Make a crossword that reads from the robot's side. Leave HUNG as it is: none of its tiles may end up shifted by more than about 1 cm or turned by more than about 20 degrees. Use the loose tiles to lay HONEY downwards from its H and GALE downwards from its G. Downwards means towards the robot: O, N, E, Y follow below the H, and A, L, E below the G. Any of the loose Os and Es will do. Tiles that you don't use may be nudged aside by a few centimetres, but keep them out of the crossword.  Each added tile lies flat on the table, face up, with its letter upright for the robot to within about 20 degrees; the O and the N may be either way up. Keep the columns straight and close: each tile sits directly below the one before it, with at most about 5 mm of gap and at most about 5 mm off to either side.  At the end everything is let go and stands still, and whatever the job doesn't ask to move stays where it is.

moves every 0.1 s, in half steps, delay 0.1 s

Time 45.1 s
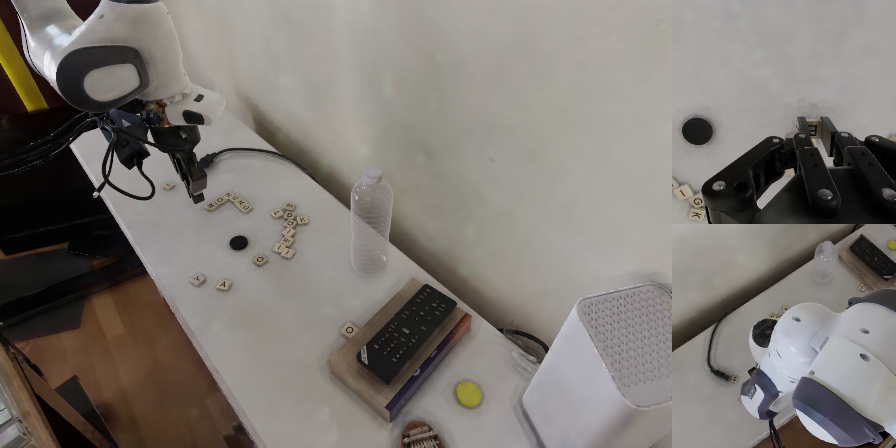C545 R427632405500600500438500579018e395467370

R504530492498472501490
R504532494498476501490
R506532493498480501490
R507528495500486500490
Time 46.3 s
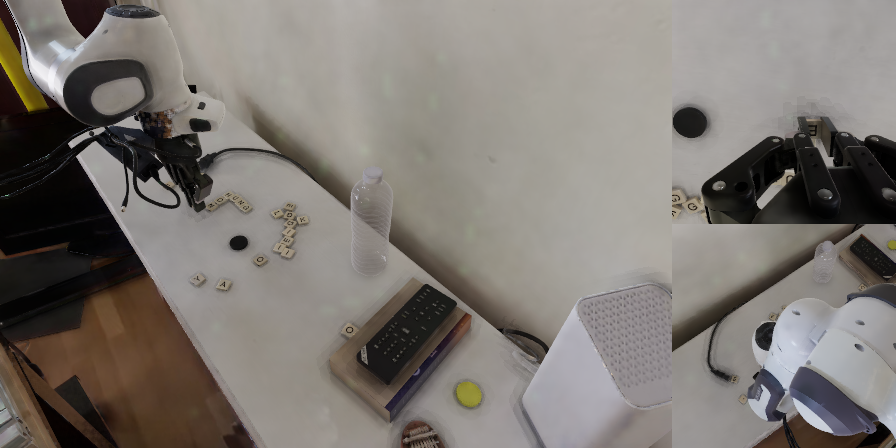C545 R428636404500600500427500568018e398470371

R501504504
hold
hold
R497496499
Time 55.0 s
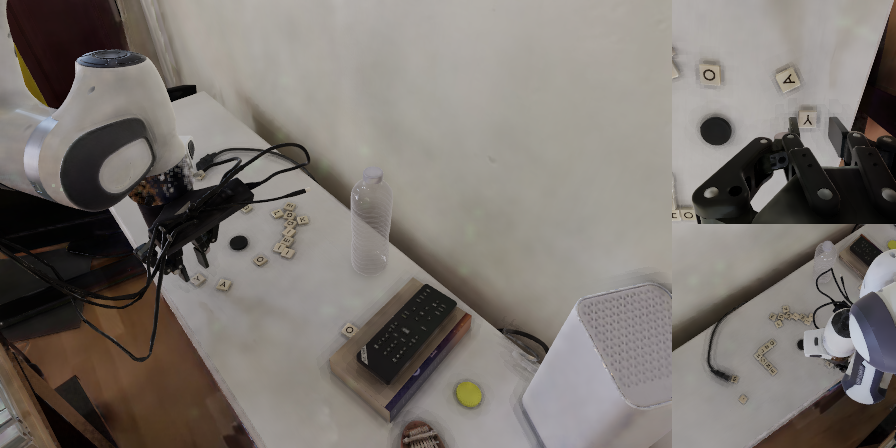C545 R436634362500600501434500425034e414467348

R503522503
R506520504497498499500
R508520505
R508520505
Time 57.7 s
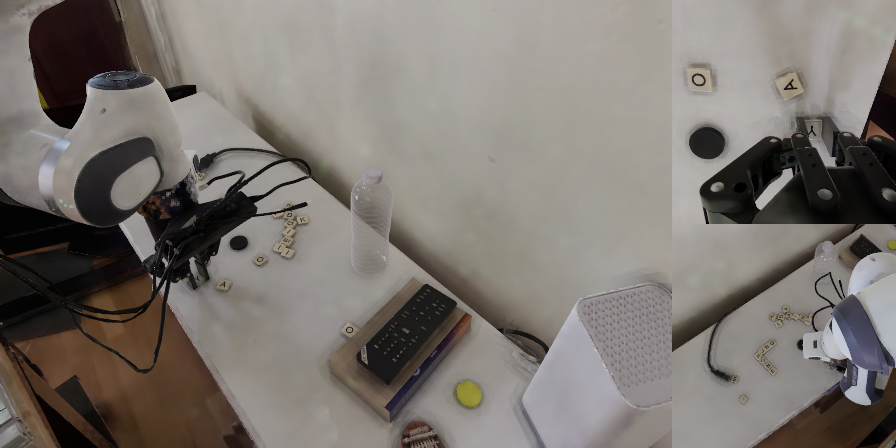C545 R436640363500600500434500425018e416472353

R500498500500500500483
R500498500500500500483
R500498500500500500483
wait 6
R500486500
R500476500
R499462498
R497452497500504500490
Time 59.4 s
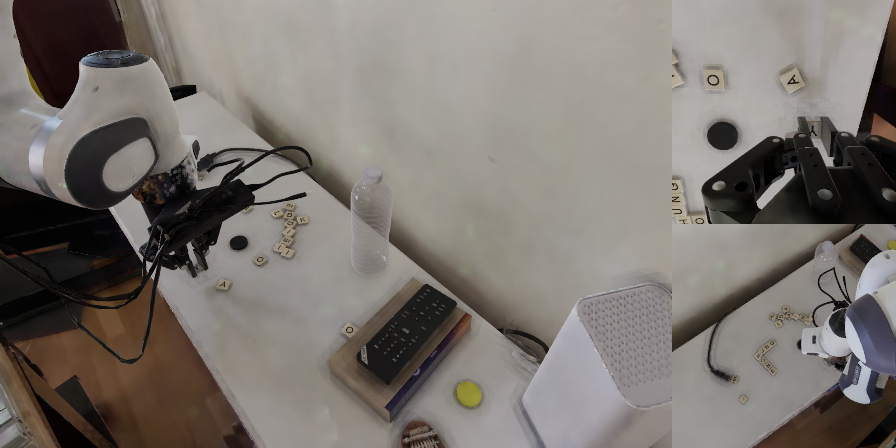C545 R437633365501600500426501433018e413466349

R478478538499550503490
R475486541499550503490
R475492543498550501490
R474494546498552501490
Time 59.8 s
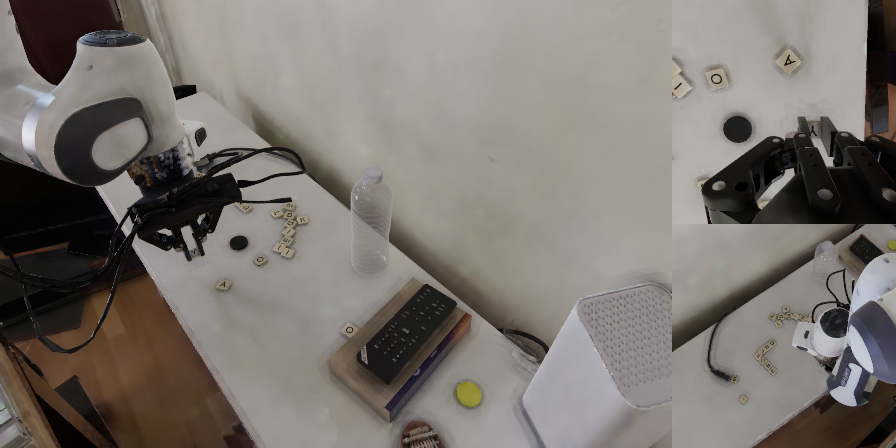C545 R435631371500600501411501454018e410464350

R475494548498552501490
R475494548499552503490
R479494546497552503490
R483494547496552501490
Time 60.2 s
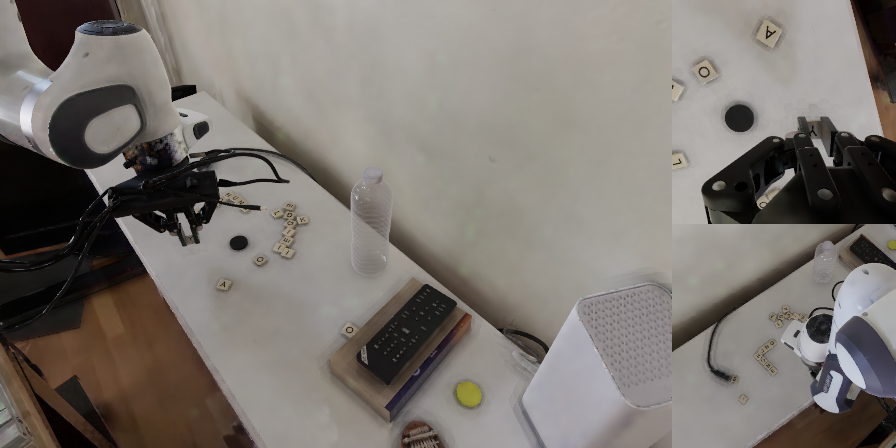C545 R431631379500600501402500479018e406463355

R486496548496552501490
R484496550498552501490
R483498551498552501490
R483498551499552503490
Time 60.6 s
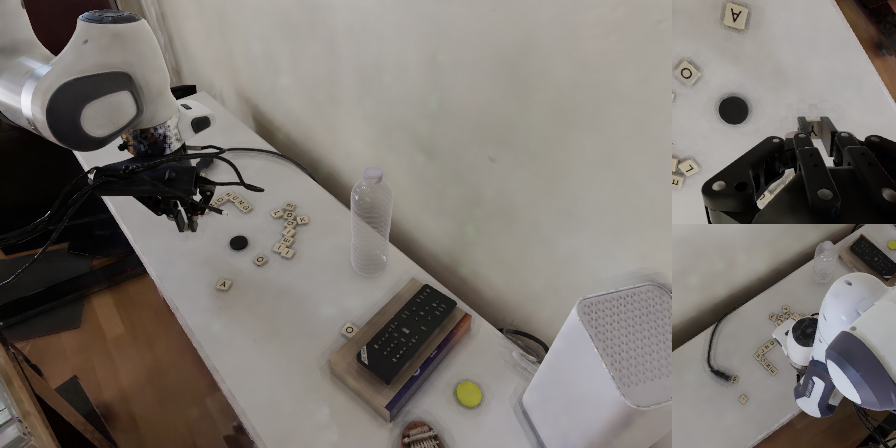C545 R429630386501600501400501506018e403463358

R483500551497552503490
R483500551497552503490
R486506548497552503490
R486510543499550503490
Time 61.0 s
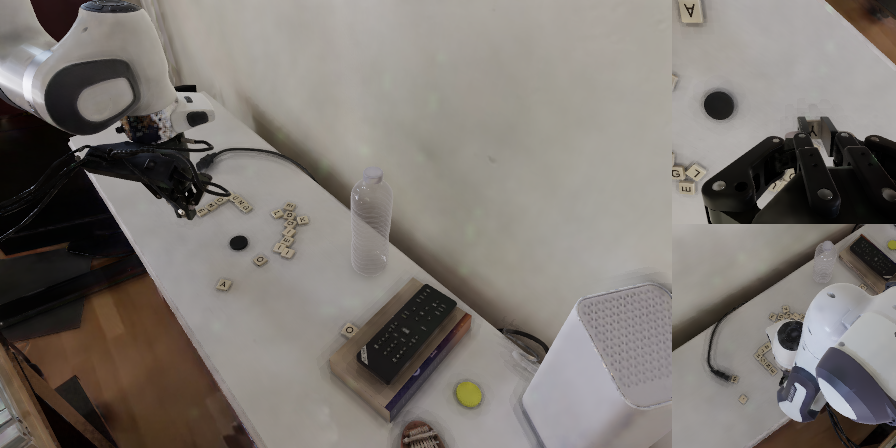C545 R426630394501600501405500533018e400463362

R489512529499536503490
R492522520497534503490
R493528515497534503490
R495530515497532503490
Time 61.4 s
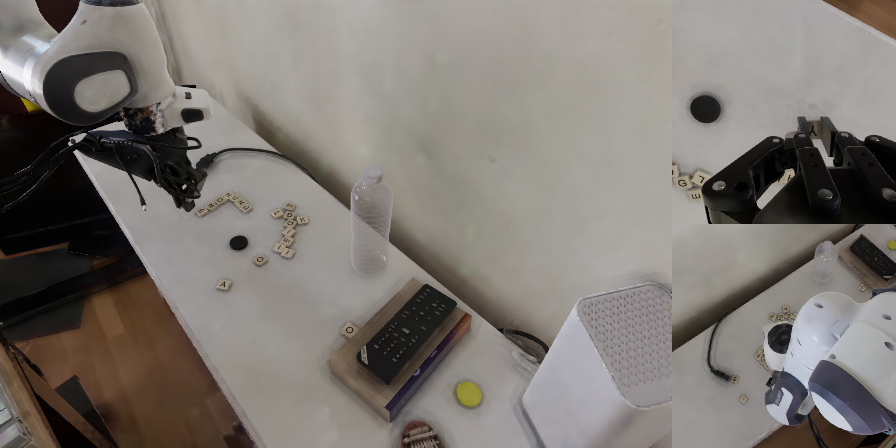C545 R425630398501600501414500550018e398464365

R494532513497530503490
R496532512497526503490
R497532510499526503490
R498526507499518503490
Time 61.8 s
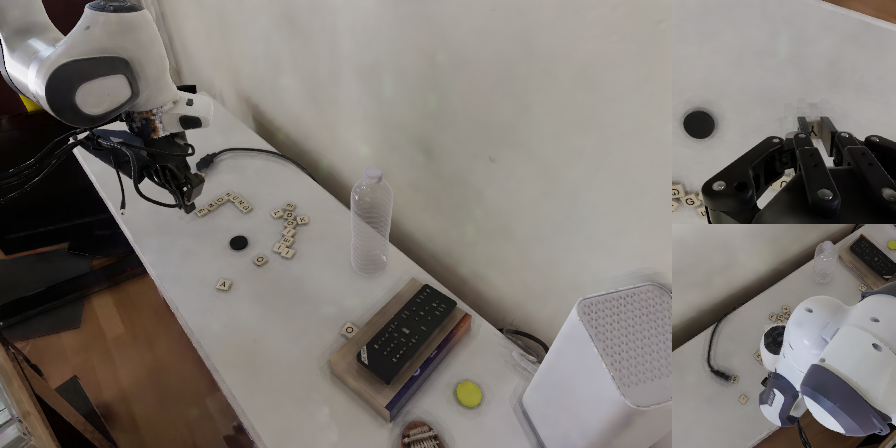C545 R424633400500600500422500562018e398466367

R498526507498514501490
R498524507498514501490
R498522507500510500490
R499518504500506500490
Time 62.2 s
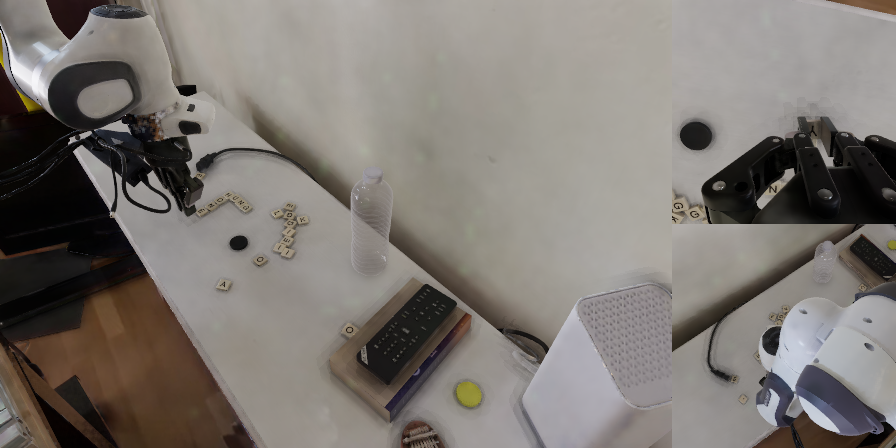C545 R424634400500600500426500567018e398468369

R503516501
R503514501
R503512503
R503512503
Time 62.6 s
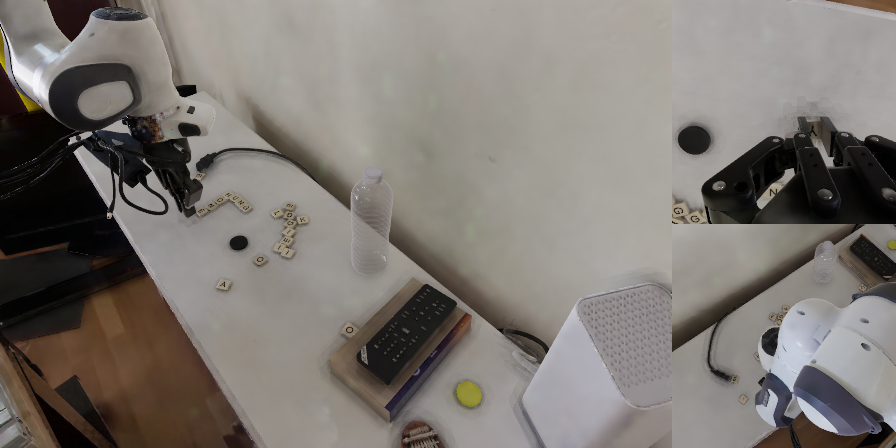C545 R424635400500600500427500568018e398468369

R501510502
R501506502
hold
hold
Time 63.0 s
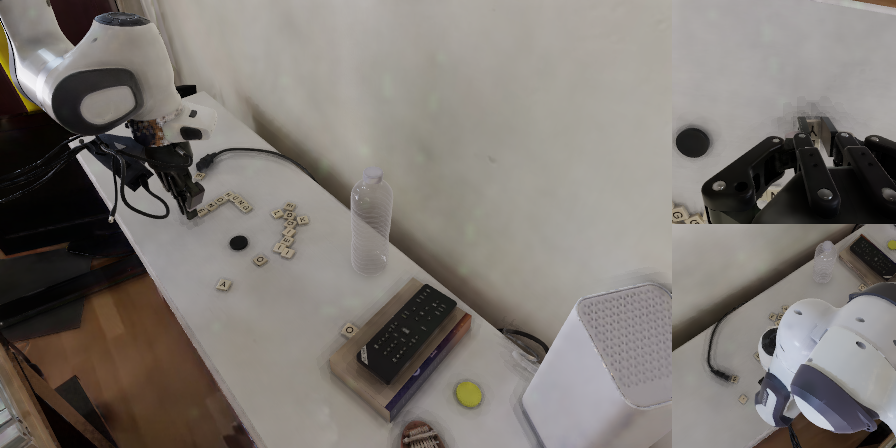C545 R424637400500600500427500569018e399470370

hold
hold
hold
hold
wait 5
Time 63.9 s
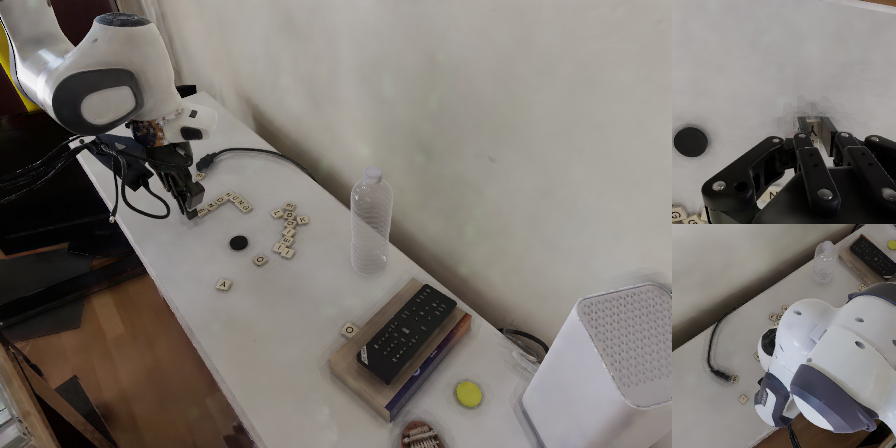C545 R424637401500600500427500568018e399470370

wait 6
R499502498
R497508497
R497512497
R497516497
R497518497
R499518496
R499520498
R499520498
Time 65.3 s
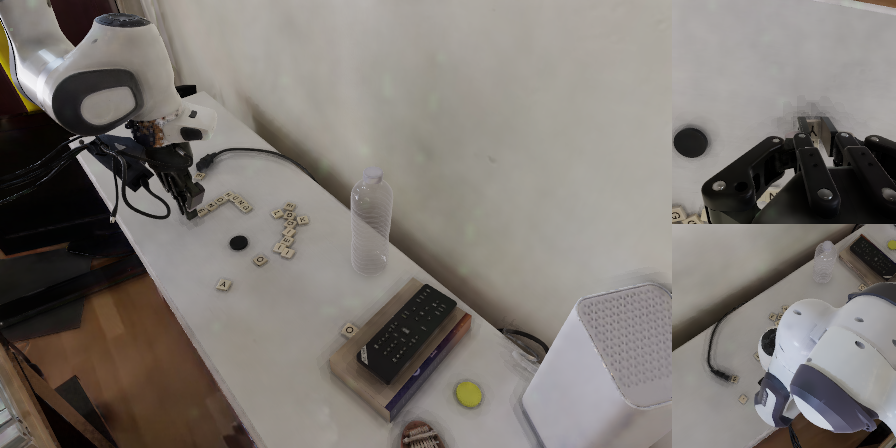C545 R424637400500600500427500568018e399470370

R500520500
R500518500
R501518502
R501516502
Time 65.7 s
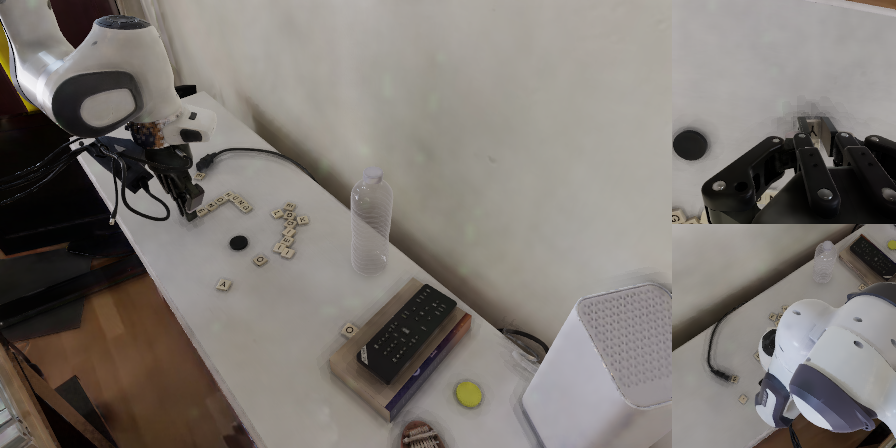C545 R424638400500600500427500568018e399471371

R501516502
R501514502
R503512503
R503508503
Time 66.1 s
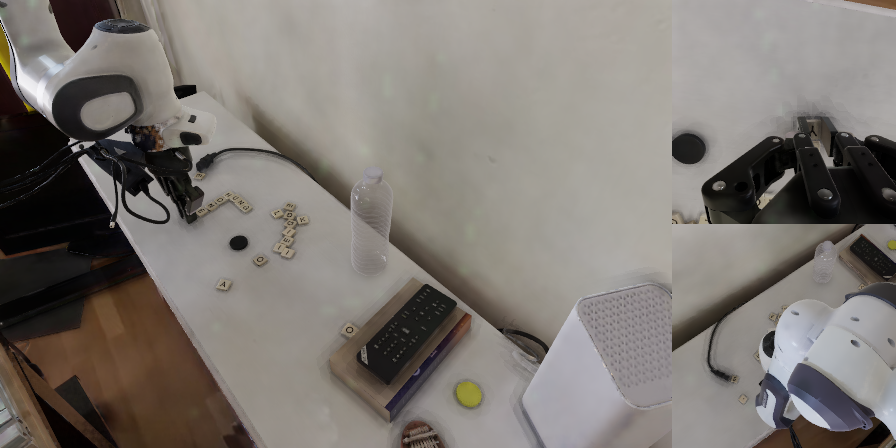C545 R424639400500600500427500568018e399472371

R503504503
hold
hold
hold
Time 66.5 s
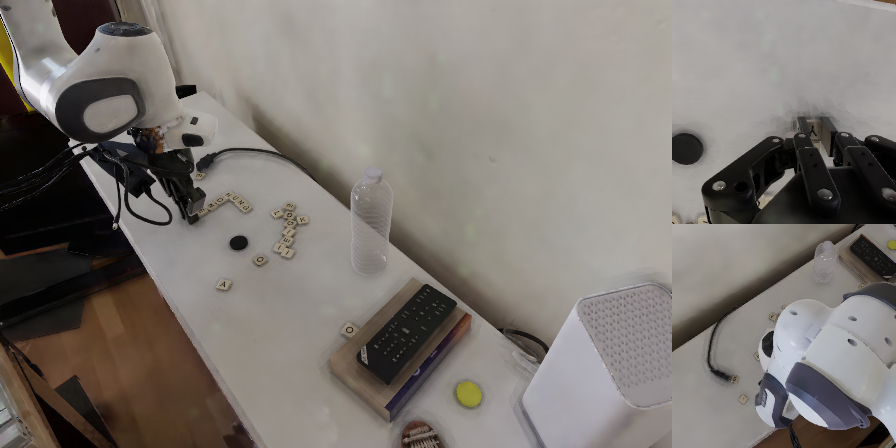C545 R424640400500600500427500568018e400472372

hold
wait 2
R499498498500500500516
R499498498500500500516
R499498498500500500516
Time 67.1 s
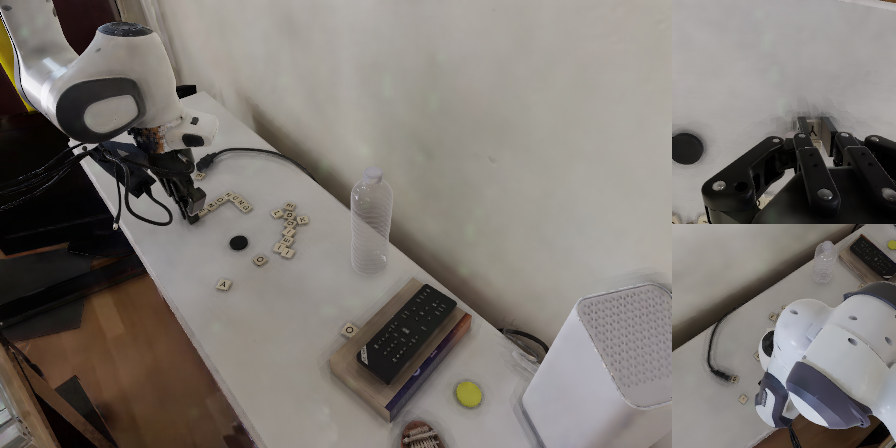C545 R424640400500600500427500568025e400472372

R499498498500500500508
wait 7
R497486499
R498474501
R500460500
R500448500498498501500
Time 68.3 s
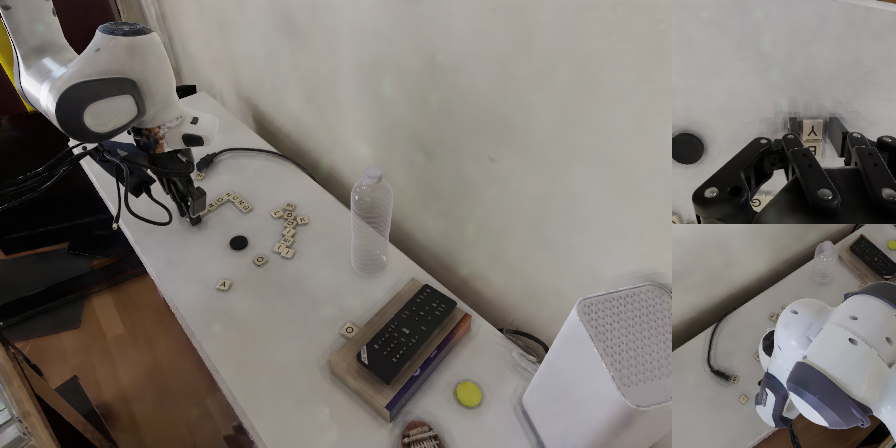C545 R424639401500600500427500568034e400471371

R505444483498492501500
R511446466497484503500
R524454438496480501500
R536464419496478501500
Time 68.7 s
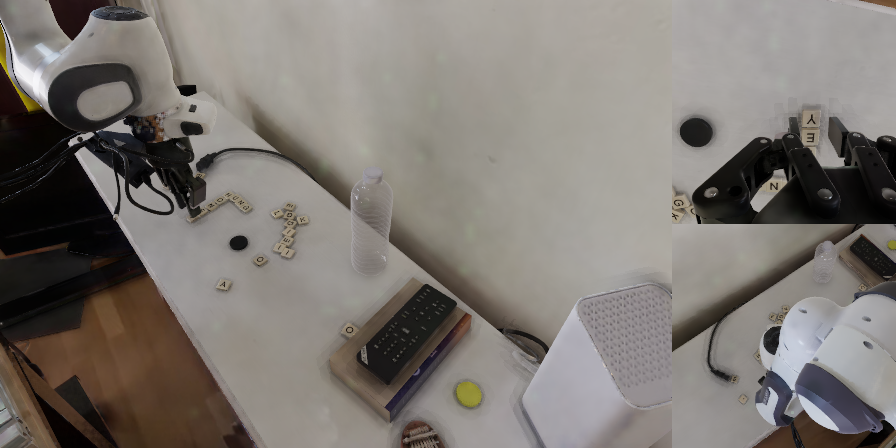C545 R426633399501600501423500564034e399467367

R530472425496482501500
R534480424496482501500
R536484423498480501500
R537486427498480501500
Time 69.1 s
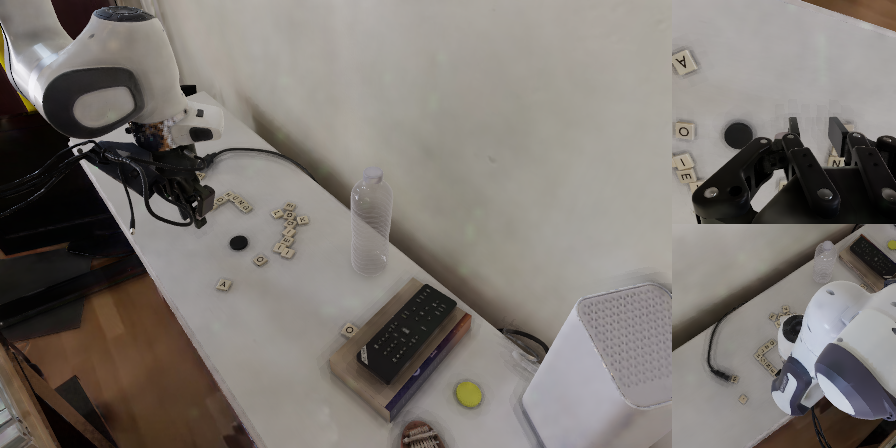C545 R431631387500600500418500557034e403464360

R541488421498480501500
R544488418500480500500
R540488424499482498500
R539490426499480498500
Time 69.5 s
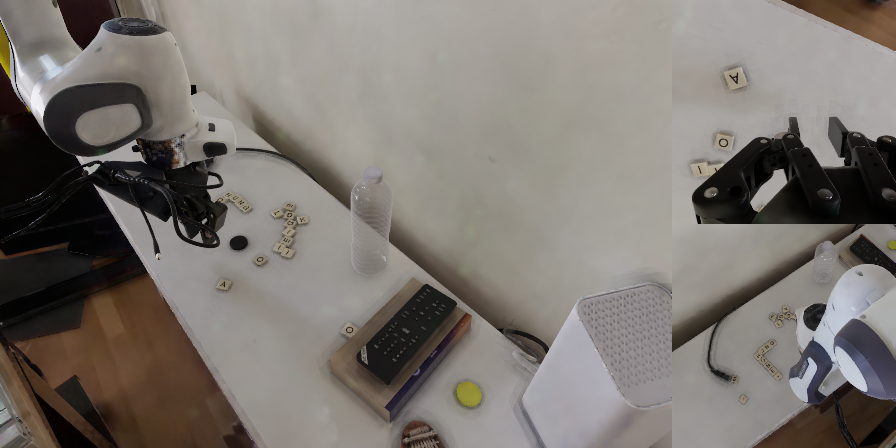C545 R438631375499600500413499549034e408464353

R536492436499480498500
R531492444499480498500
R522492462499486498500
R519496470499486498500
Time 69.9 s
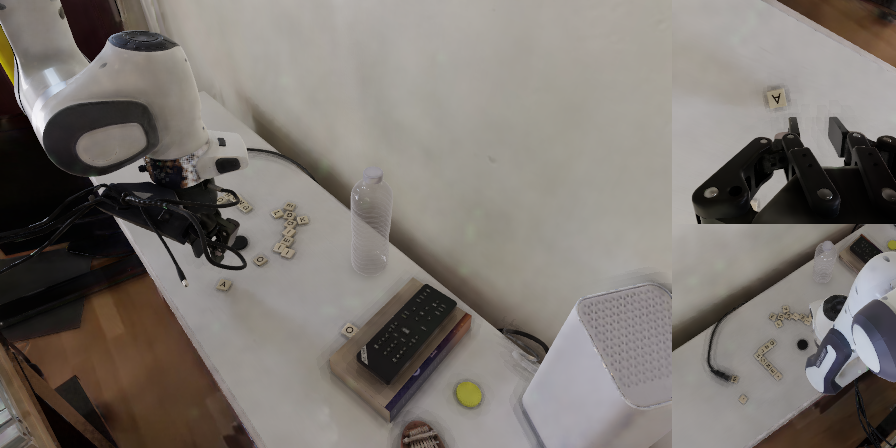C545 R443631366499600500409499542034e412464347

R516498475501486497500
R516500475501484497500
R516500473499486498500
R511502479499490498500
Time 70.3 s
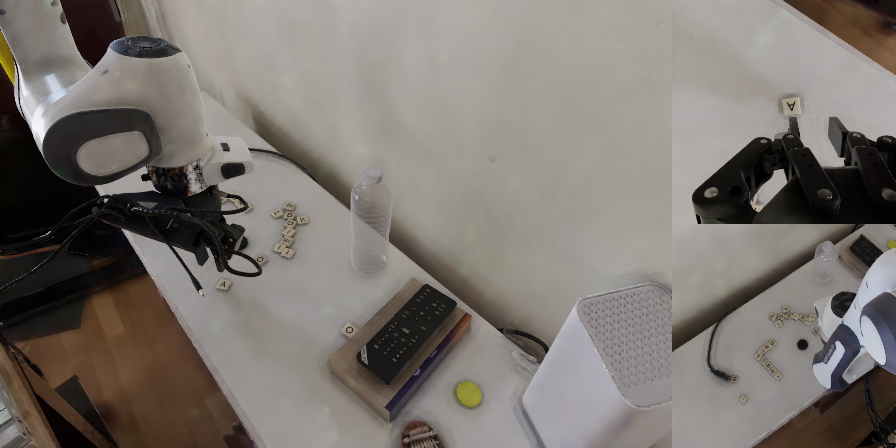C545 R445631363499600500407499536034e413464345

R511504483499490498500
R509508484499488498500
R511510483499486498500
R512510485499490498500
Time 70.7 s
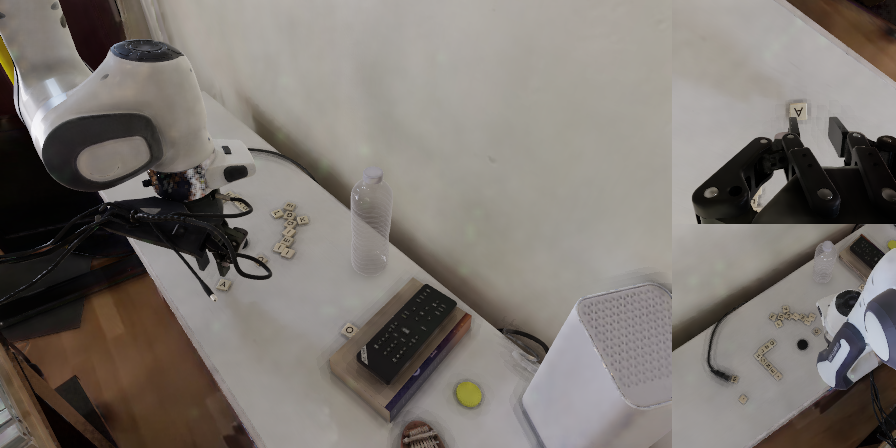C545 R445631361499600500405499531034e414464343

R510510488499492498500
R511512490499492498500
R510510492499494498500
R511508494
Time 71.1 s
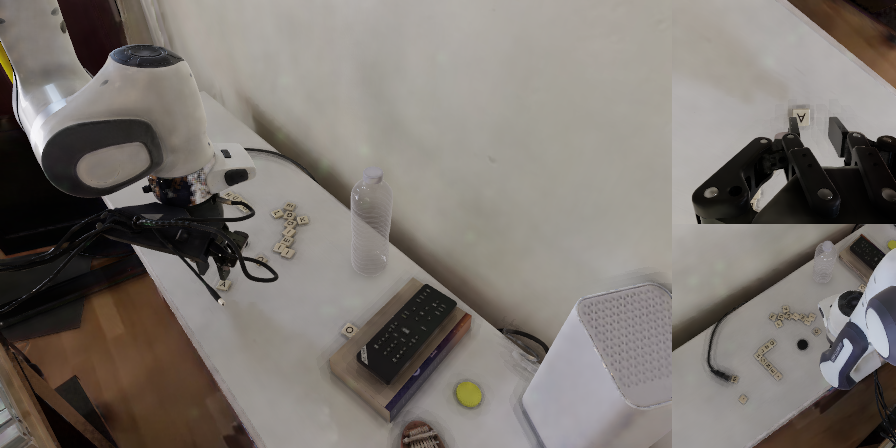C545 R445632360499600500404499528034e414464343

R511508496
R511506496
R511506496
R511506496
R511506496
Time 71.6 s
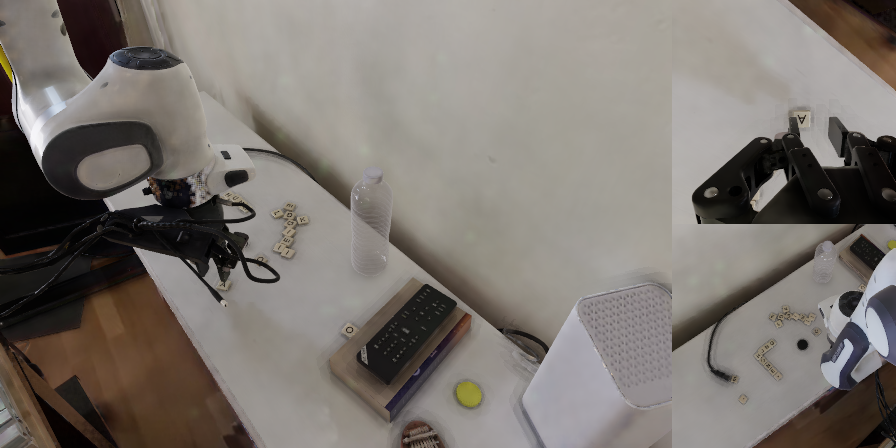C545 R446632359500600500404500527034e415465343

R508504499
R504502501
R501500504
hold
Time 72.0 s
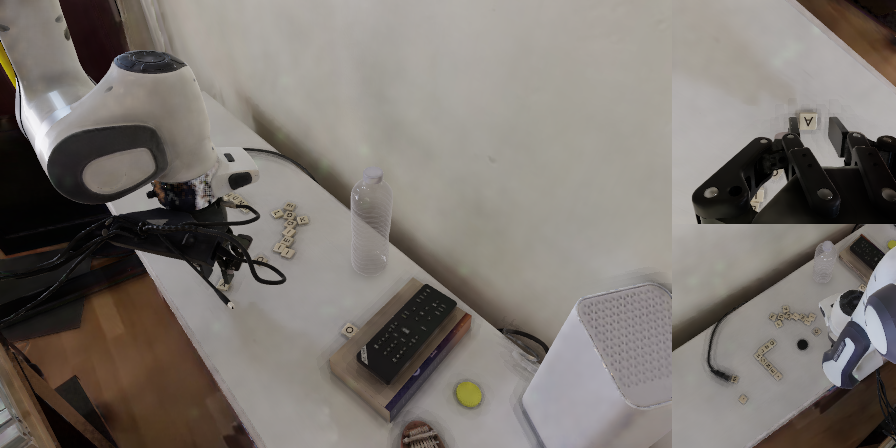C545 R447633359500600500403500526034e415466343

hold
hold
hold
hold
hold
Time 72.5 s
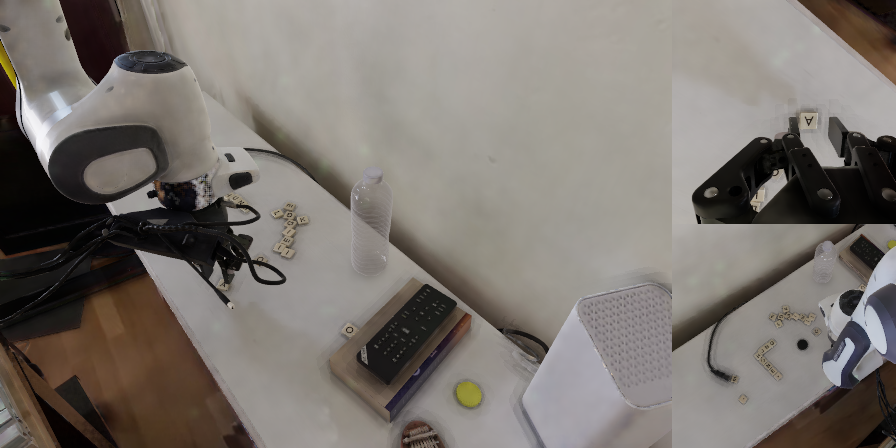C545 R447633359500600500404500527034e416466343

R498508501
R498518501
R498518501
R500522500
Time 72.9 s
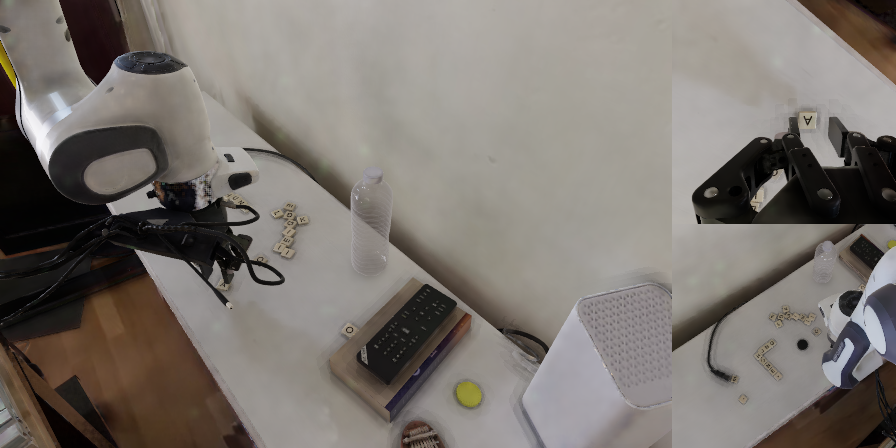C545 R446634359500600500404500527034e416466343

R502524499
R504522499
R503520497
R503520497
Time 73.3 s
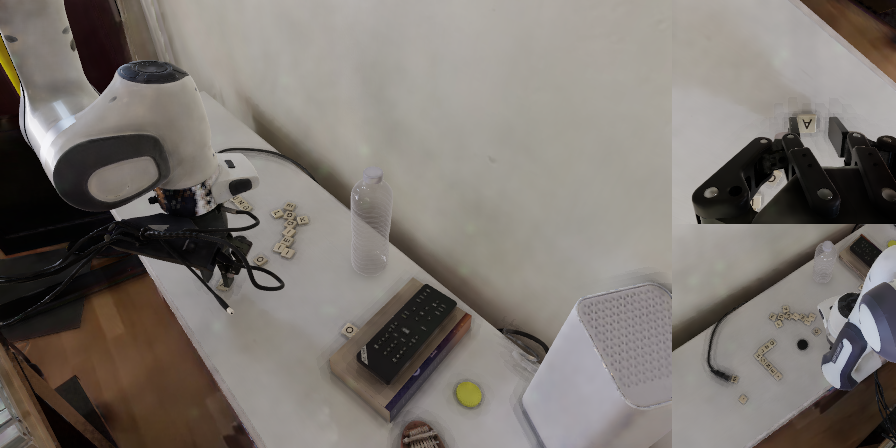C545 R446637360500600500404500527034e418469344

R503518497
R504516499
R504514499
R504510499
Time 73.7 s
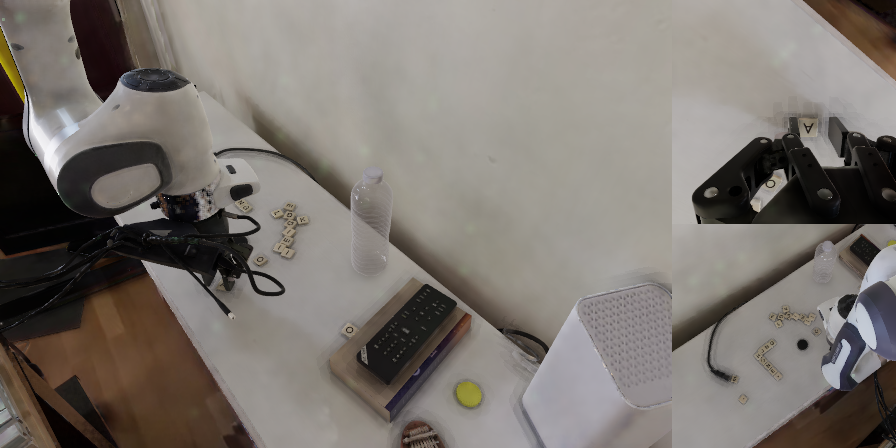C545 R446638360500600500404500527034e419470345

R503508497
R503506497
R503504497
R503504497
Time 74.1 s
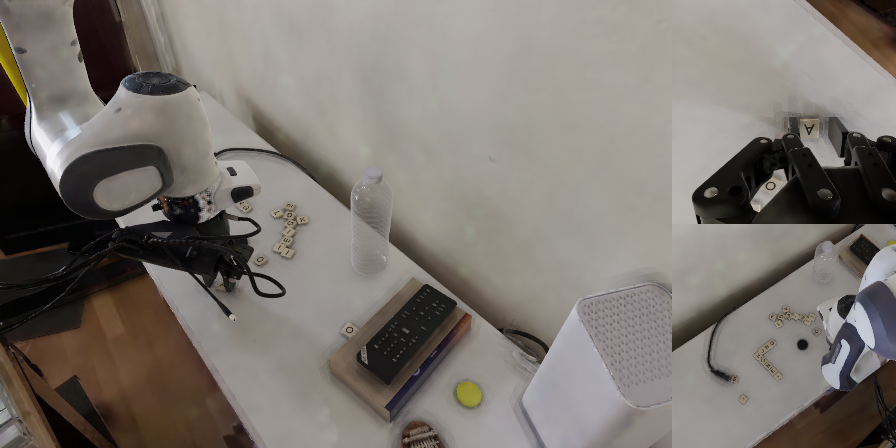C545 R446639360500600500404500527034e419471346

R503504497
R502504499
R502502499
hold
hold
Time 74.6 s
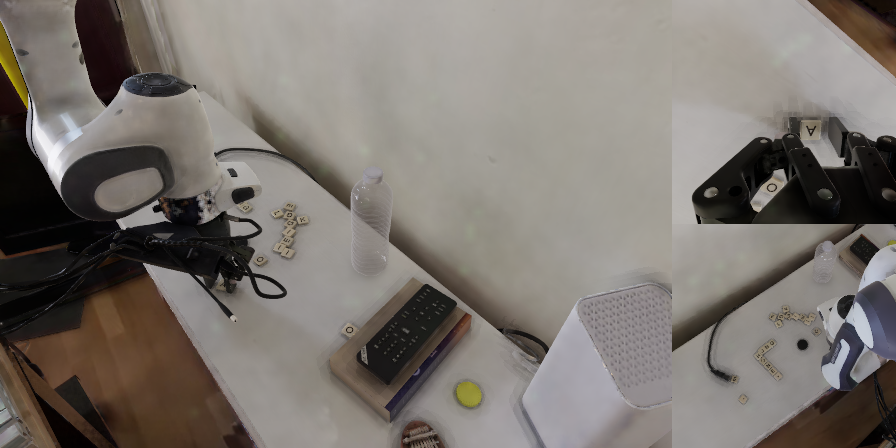C545 R447640359500600500404500527034e419471346

hold
R500500500500500500466
R500500500500500500466
R500500500500500500469
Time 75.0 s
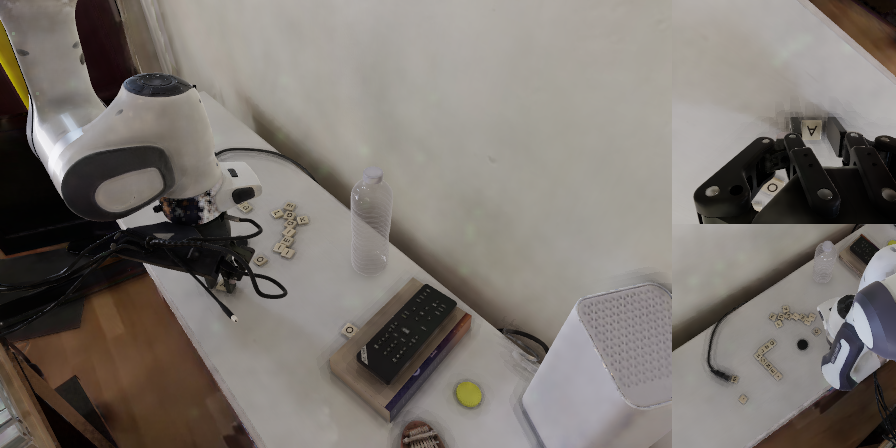C545 R447640359500600500404500527021e419471346

R500500500500500500479
R500500500500500500483
R500500500500500500483
R500500500500500500483
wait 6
R500488500
R500476500
R500462500501502502490
R497450499
